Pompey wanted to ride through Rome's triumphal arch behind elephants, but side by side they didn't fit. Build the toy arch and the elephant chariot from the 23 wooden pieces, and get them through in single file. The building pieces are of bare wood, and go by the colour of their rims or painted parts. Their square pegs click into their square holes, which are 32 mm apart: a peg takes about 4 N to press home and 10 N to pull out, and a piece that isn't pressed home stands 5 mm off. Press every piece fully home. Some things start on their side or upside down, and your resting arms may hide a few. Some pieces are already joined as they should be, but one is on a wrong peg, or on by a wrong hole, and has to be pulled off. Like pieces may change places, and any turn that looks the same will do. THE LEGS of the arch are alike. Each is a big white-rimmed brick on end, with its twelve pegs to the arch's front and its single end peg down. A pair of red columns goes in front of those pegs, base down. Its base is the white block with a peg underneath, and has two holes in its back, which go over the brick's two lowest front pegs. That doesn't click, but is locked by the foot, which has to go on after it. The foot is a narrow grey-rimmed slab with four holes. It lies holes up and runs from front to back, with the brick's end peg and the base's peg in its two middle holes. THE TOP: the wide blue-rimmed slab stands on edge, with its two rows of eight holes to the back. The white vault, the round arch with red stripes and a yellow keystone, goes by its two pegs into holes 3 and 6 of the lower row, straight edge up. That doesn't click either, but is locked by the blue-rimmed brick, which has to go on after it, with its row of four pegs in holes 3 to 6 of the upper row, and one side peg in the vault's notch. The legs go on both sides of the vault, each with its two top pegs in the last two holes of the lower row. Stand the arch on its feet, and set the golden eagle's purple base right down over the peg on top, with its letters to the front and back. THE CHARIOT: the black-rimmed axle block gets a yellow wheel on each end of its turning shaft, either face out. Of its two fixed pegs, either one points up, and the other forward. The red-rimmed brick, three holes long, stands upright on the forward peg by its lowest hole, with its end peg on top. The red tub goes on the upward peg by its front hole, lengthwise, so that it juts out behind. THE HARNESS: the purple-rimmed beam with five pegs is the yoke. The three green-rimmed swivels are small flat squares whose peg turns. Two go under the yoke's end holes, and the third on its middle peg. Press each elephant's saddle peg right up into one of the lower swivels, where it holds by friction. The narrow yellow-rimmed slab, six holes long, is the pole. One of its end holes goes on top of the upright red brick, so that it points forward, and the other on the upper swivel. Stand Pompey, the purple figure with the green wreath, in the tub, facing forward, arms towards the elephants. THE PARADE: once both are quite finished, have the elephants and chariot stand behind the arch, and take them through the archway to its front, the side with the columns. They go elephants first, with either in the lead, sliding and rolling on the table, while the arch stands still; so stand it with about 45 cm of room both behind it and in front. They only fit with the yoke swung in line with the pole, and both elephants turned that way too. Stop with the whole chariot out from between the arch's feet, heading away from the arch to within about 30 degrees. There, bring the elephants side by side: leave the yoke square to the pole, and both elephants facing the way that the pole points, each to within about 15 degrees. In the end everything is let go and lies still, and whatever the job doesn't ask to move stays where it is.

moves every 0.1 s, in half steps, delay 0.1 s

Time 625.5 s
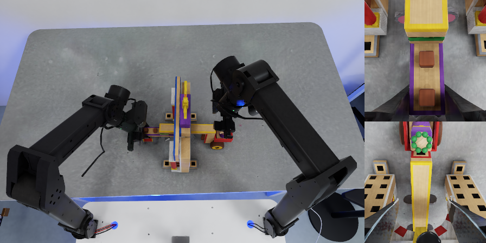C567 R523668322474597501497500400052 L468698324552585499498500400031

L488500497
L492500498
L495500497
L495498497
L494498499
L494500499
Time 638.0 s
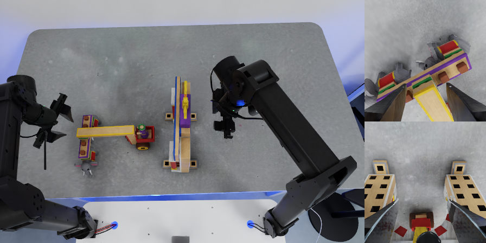C567 R523668322474597500498500400052 L405679323516598511535484592044

L481530521480462488500
L482530519480464490500
L488522510485476493500
L493520503489484496500
L498522502491488496500
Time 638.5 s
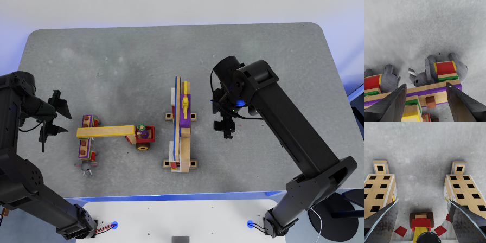C567 R523668322474597500498500400052 L402685328522598504511493599044

L498524502493490496500
L496522501492492498500
L496520499492492498500
L497522497492492498500
L498520498494494499500
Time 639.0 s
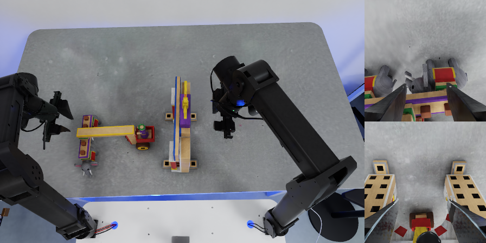C567 R523668322474597500498500400052 L402689330523597503504496600044

L498522498492494498500
L499516496492496498500
L499510494494498499500
L499506494
L499506494
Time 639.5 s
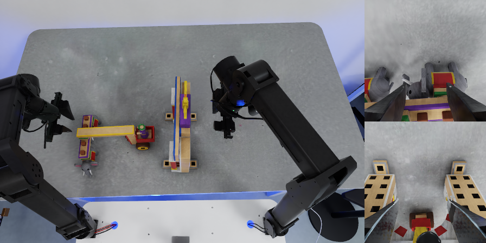C567 R523668322474597500498500400052 L402691330524597502501498600044

L499506494
L497506493
L499504494
L499504494
L499502496
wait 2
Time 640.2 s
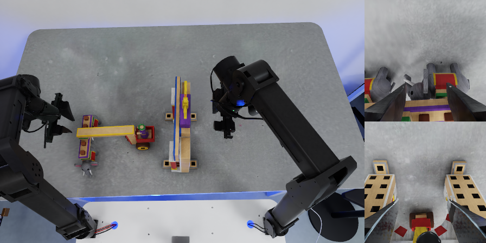C567 R523668322474597500498500400052 L401692330525597500501499600044

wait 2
L504514499500500500482
L508528500500500500482
L510534502502500500489
L507530506
L505520505
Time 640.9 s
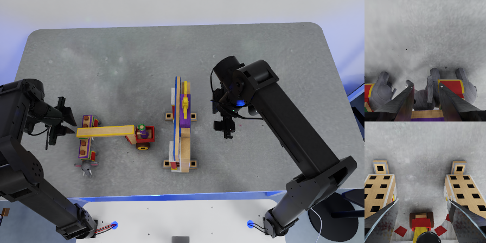C567 R523668322474597500498500400052 L402697329525597499500501600027

L505516505
L505516505
L505516505
L505514505
L505514503
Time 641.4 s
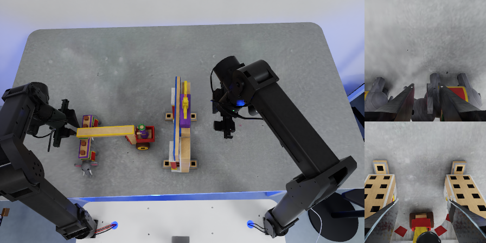C567 R523668322474597500498500400052 L403701329524597500500500600027

L505514503
L503512505
L503506505
L501502504
hold
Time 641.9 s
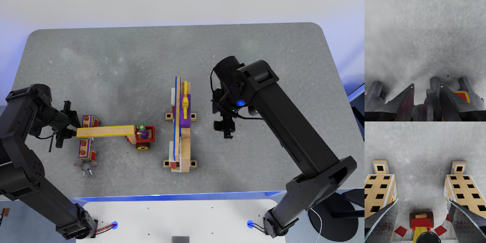C567 R523668322474597500498500400052 L404704329524597500500500600027

hold
hold
L502500502500500500473
L502500500500500500473
L502500500500500500486
L500500500500500500495
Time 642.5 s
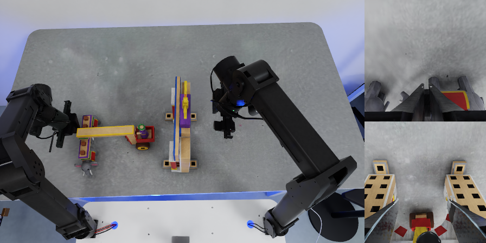C567 R523668322474597500498500400052 L404704329524597500500500600006

L500500500500500500495
L500500500500500500495
L497500505500516500495
L494500511500532500495
L491498514500544500495
L493498515500546500495
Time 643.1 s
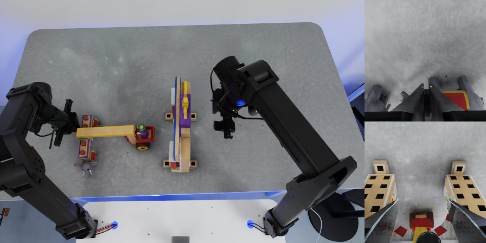C567 R523668322474597500498500400052 L403704330524597497511500599006

L495500515502548500495
L495500515502548500495
L495498515502548500495
L494498517502548500495
L494500517502548502495
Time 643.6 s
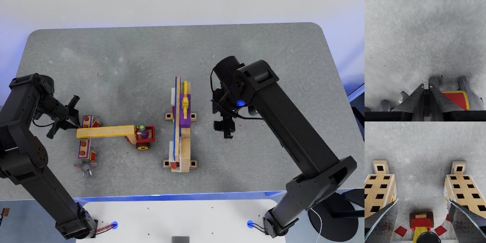C567 R523668322474597500498500400052 L402704334522597489544500590006

L496500518500548500495
L498498518500548500495
L498500518502548500495
L500500518502548500495
L503498517500548500495
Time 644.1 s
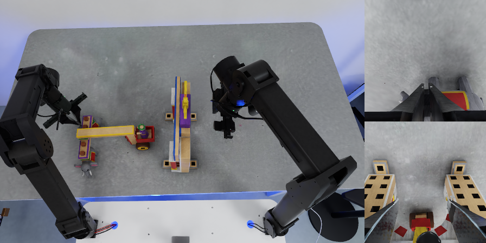C567 R523668322474597500498500400052 L401704338517597482573500569006

L503500517500546502495
L504500517502546500495
L504500517502546500495
L504500517500548500495
L505500515500546500495
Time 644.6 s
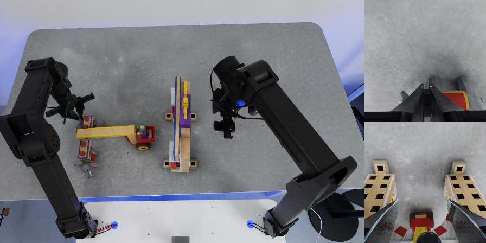C567 R523668322474597500498500400052 L403704341510597478592500540006

L505500515502544500495
L504500511502532500495
L504500511500532500495
L506500511500536500495
L504500509500530500495
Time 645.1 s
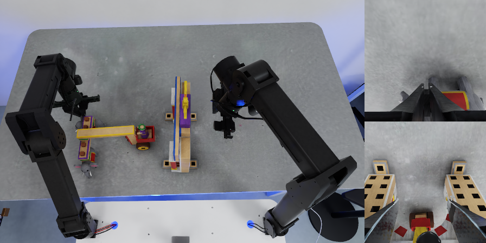C567 R523668322474597500498500400052 L405704344503597476599500512006

L501500506502516500495
L499500504502506500495
L497500503
L497500503
L497500503
L497500503
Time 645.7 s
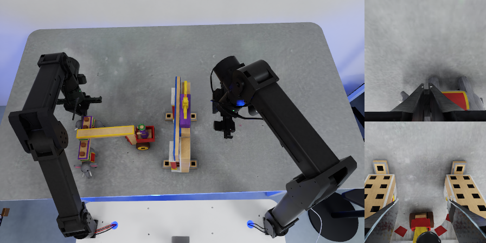C567 R523668322474597500498500400052 L406704345501597476600500503006

hold
L498500502500500500519
L498500502500500500519
L500500500500500500515
hold
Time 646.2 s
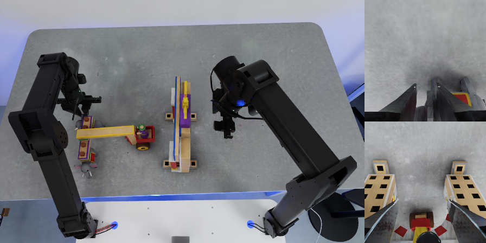C567 R523668322474597500498500400052 L405704345500597476600501502022

hold
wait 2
L502472498
L505444497504498499500
L511418478510498500500
L515402460514498501500
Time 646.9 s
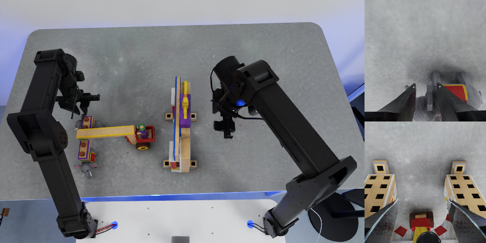C567 R523668322474597500498500400052 L405698345500598478600501502024

L516398444518498502500
L520408433518496500500
L522422425520496500500
L521430421522496501500
L518450424522496501500
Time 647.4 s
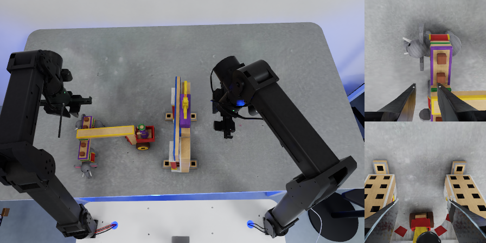C567 R523668322474597500498500400052 L409676330499600493600502504024

L517466430520498500500
L515476438518498500500
L515486438518498500500
L514498433520496500500
L514502433520496500500
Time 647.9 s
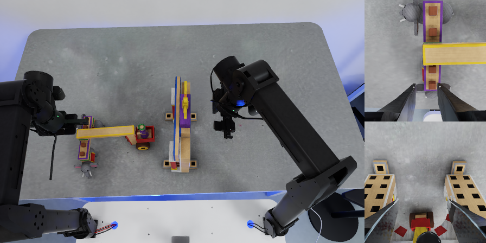C567 R523668322474597500498500400052 L412669312498600507600502505024

L513514439520498500500
L513528441520498500500
L512532443520498500500
L510538451521498498500
L509546459521498498500
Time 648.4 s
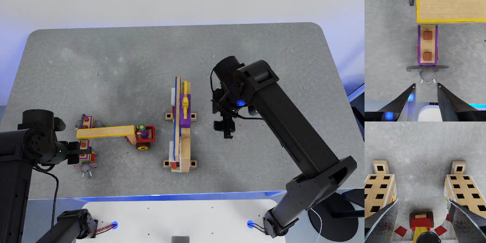C567 R523668322474597500498500400052 L415674295497598520600502506024

L509548465519498498500
L506530481515498499500
L503526495512498501500
L502530500510498500500
L502530500508498500500
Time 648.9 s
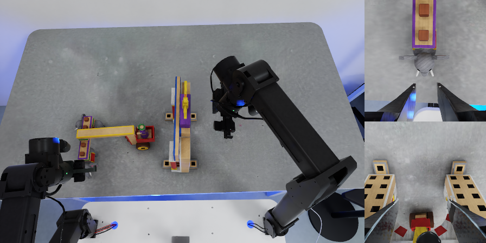C567 R523668322474597500498500400052 L417684288497596528600501507024

L500524502510498500500
L499518504510500500500
L501514504508500500500
L501514506506500499500
L501514504506498499500
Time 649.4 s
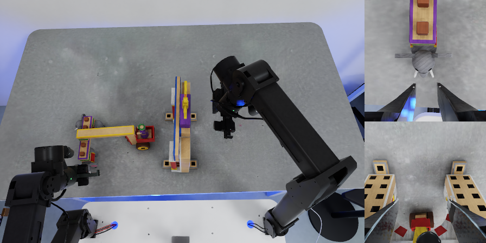C567 R523668322474597500498500400052 L417689287497595531600500508024

L501514504506500499500
L501510504508500500500
L501504506506500499500
L501500506
L501498506
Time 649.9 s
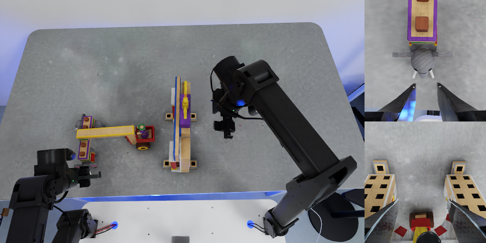C567 R523668322474597500498500400052 L417692287497595532600500508024

L501498506
L501498504
L501498506
hold
hold
hold
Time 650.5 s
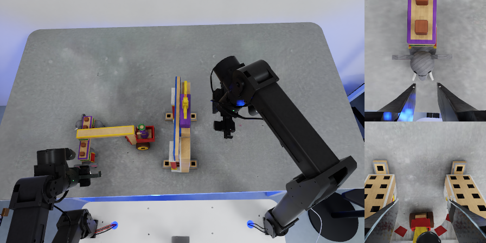C567 R523668322474597500498500400052 L417692287498594534600500508024

hold
hold
L497508505500500500522
L493518513500502500522
L490524516500502500513
L492524519
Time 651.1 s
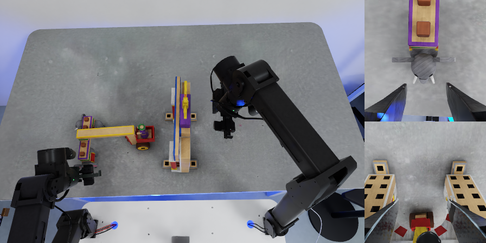C567 R523668322474597500498500400052 L417694289498594534600499508044

L494522517
L497522514
L498512510
L498512508
L498512508
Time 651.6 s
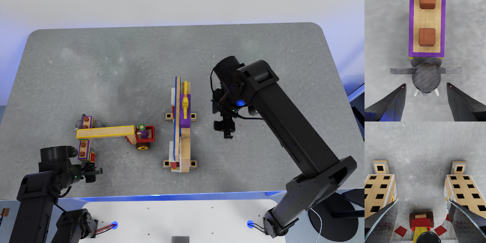C567 R523668322474597500498500400052 L416699291498594534600499508045

L499514506
L499512506
L499514506
L499514506
L499510506
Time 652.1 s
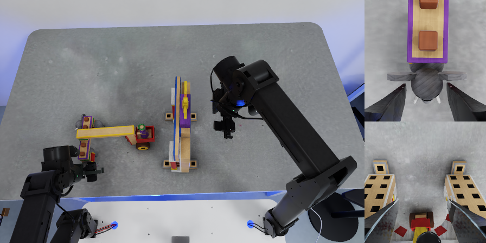C567 R523668322474597500498500400052 L416702292498594534600499508045

L499504504
hold
hold
hold
L500500500500502502460
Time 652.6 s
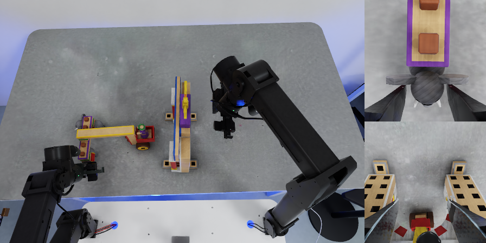C567 R523668322474597500498500400052 L415703293498594534600499507045

L500500500500502502460
L500500500500500502468
L498500500500500500468
L500500500500500500468
L494500501500518502490
L486500499502534502490
L482500500502546502490
